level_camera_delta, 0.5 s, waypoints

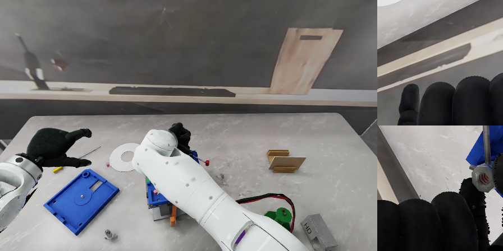R -6 575 457, 34 94 -6, -11 -2 -99, 18, tips 5 -133 183, 14 -155 184, 2 -129 114, 45 -151 89, 21 -128 75. L -322 486 391, 36 85 38, -16 -34 92, 69, tips -52 114 210, -45 193 197, -16 130 115, -2 131 104, 11 127 97. Camera 711, 0 70 72, 100 -1 0

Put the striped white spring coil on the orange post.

R501506501501500500482t500500500 L500500500500500500501t500500500i500500500l500500500
